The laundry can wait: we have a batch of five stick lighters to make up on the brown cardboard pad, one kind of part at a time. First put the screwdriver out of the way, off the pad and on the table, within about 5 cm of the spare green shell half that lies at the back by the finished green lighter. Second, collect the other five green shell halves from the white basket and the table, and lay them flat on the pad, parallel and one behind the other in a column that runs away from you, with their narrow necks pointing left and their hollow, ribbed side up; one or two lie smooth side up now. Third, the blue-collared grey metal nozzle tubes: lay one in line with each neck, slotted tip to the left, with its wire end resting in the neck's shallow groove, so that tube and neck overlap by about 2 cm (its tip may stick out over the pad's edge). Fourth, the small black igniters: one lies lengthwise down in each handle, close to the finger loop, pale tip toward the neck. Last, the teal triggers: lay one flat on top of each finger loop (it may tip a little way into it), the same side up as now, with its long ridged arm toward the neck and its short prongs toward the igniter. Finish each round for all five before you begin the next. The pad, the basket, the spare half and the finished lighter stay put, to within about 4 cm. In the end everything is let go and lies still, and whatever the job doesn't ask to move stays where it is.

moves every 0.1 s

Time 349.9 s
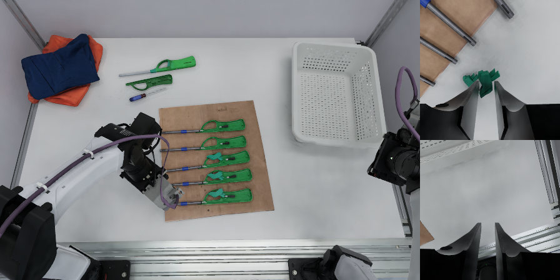C566 R603674308519587545592500461019 L459706312518597487436501423016

L558481532499469502490
L560491533497463503490
L559490536498459501490
L560486538500456499490
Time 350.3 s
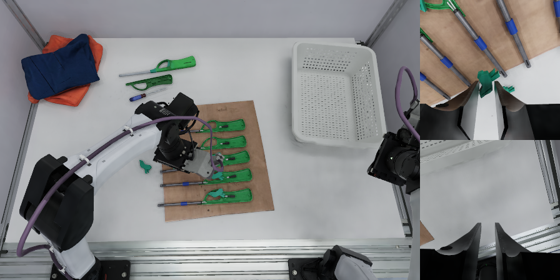C566 R603674308519587545592500461019 L478704324520598490461499408016

L558485536500456497490
L556486534499457497490
L550490529498461497490
L545493526497464497490
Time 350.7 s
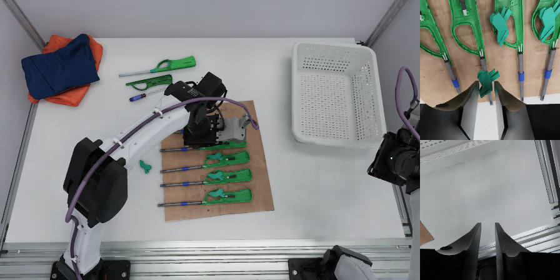C566 R603674308519587545592500461019 L495703336525597498497499400016

L536504520498471497490
L530513516498477497490
L520516510499485498490
L517513510502491498490
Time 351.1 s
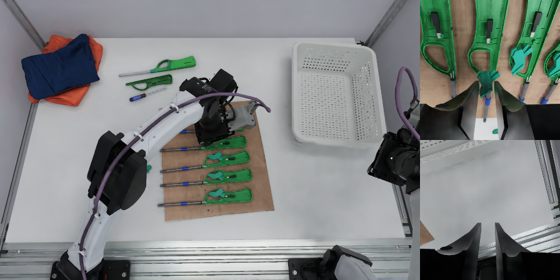C566 R603674308519587545592500461019 L500710340524597497517493402016

L515502510504495497490
L515494510506497496490
L514491509506498496490
L513491509505498496490
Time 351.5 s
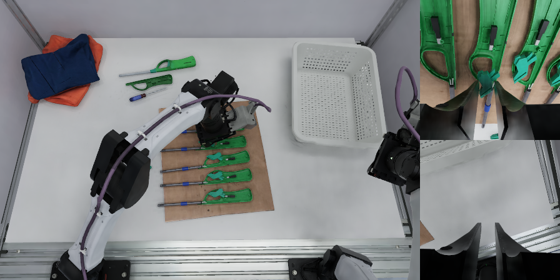C566 R603674308519587545592500461019 L501712340524597498520493402016

L512491508505499497490
L511491508505499497490
L511492507505499497490
L508493506504499498490
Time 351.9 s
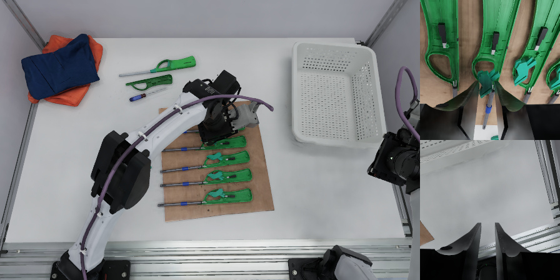C566 R603674308519587545592500461019 L503711341526597501520496402016

L505495504
L502496503
L500498502
hold
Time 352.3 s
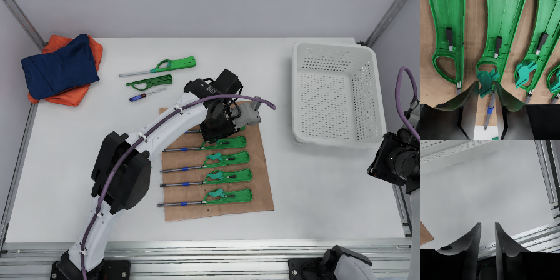C566 R603674308519587545592500461019 L504710342526596503521498402016

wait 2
L499505500499502499490
L499509502499504497490
L499511502499504497490
L499514500499503498490
L498514497498503499490
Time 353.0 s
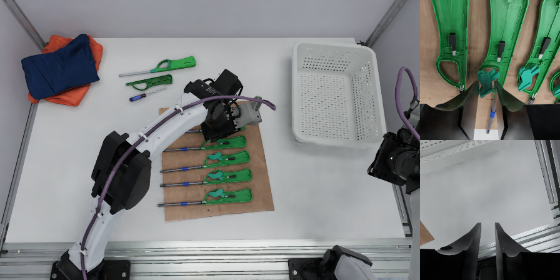C566 R603674308519587545592500461019 L505711343528596505520499402016

L497514496497503499490
L497511497497502499490
L496510496497502499490
L496510495497503499490
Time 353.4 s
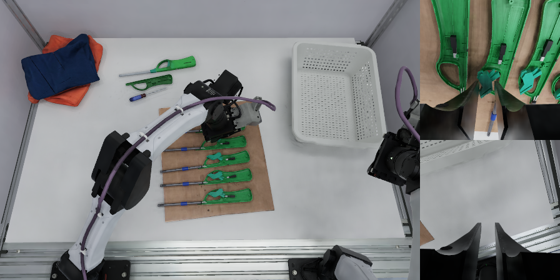C566 R603674308519587545592500461019 L506712344528596505520500402016

L496510494496503500490
L496508495497502500514
L497506496497502499511
L496505497498501500509
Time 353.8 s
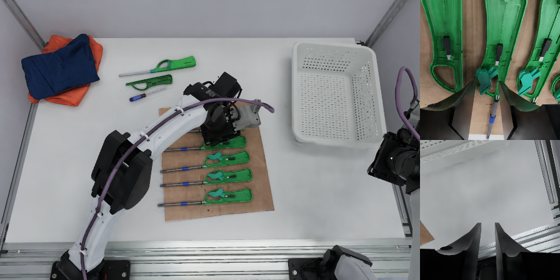C566 R603674308519587545592500461019 L505714342529596503518497402026

L497503498
hold
L501498500
L501495500
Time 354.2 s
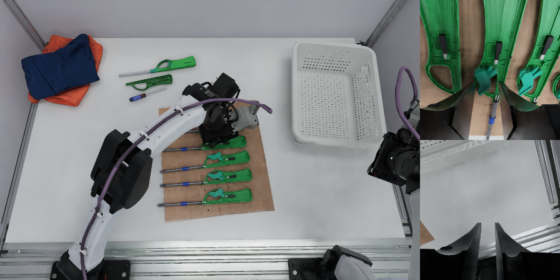C566 R603674308519587545592500461019 L504714342529596502518496402026

L501493500
L501488500
L501483500
L501477500
L502471501
L502467502
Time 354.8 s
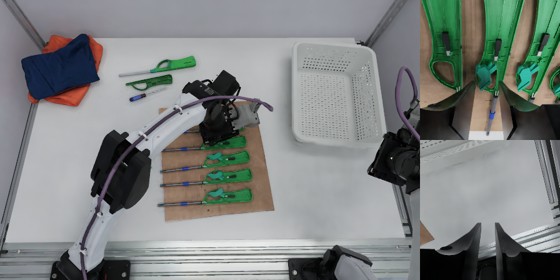C566 R603674308519587545592500461019 L505711343529596502518496402026

L500466500
L495474497500502500500
L490482493499504501500
L477487488499510502500
